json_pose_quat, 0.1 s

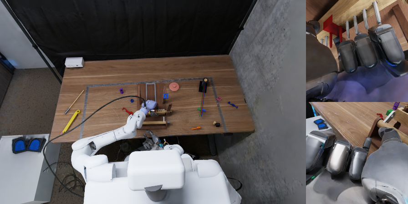R 329 42 76, 75 65 11, 28 -47 83, 23, tips -59 -150 235, -56 -179 235, -27 -148 136, -6 -149 133, 15 -156 127. L 487 -45 65, -2 -27 -96, 100 -2 -2, 25, tips -53 155 228, -53 190 229, -23 156 128, -5 159 123, 14 165 116. Camera -113 17 1304, 48 -2 -87, -4 -100 0
{"right": {"position": [0.329, 0.042, 0.076], "rotation": [0.106, 0.437, 0.503, 0.739], "gripper": 0.023, "thumb": [-0.059, -0.150, 0.235], "index": [-0.056, -0.179, 0.235], "middle": [-0.027, -0.148, 0.136], "ring": [-0.006, -0.149, 0.133], "little": [0.015, -0.156, 0.127]}, "left": {"position": [0.487, -0.045, 0.065], "rotation": [0.088, 0.706, 0.695, -0.103], "gripper": 0.025, "thumb": [-0.053, 0.155, 0.228], "index": [-0.053, 0.190, 0.229], "middle": [-0.023, 0.156, 0.128], "ring": [-0.005, 0.159, 0.123], "little": [0.014, 0.165, 0.116]}}

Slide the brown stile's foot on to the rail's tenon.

{"right": {"rotation": [0.106, 0.437, 0.502, 0.739], "thumb": [-0.059, -0.151, 0.235], "index": [-0.056, -0.178, 0.235], "middle": [-0.027, -0.148, 0.137]}, "left": {"position": [0.488, -0.043, 0.066], "rotation": [0.089, 0.706, 0.695, -0.103], "gripper": 0.000, "ring": [-0.004, 0.159, 0.124]}}
